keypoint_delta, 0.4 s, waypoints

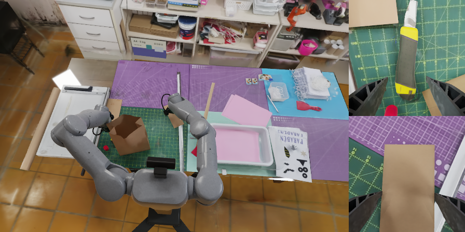R 17 1324 737, -7 96 25, 91 -5 42, 76. L -372 1283 549, 7 100 0, 99 -7 -15, 60. Camera 1337, 2 88 47, 100 -2 0

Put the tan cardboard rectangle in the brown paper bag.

R499475499521500511483500493 L501534501497500499507500497
